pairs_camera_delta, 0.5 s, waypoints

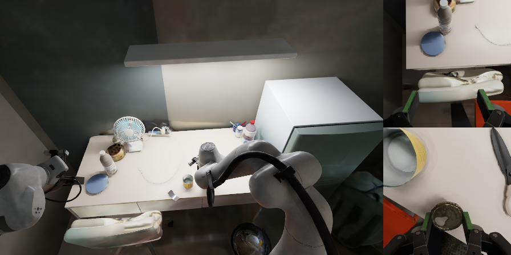R 88 331 1182, 3 71 70, 72 -50 48, 52. L -498 227 833, -2 29 96, 100 -4 3, 91. Camera 1866, -2 -71 -71

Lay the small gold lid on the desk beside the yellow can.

R: position x=-13 y=+19 z=+23 rotation rx=+0.3 ry=-0.5 rz=+0.4 grip=-17
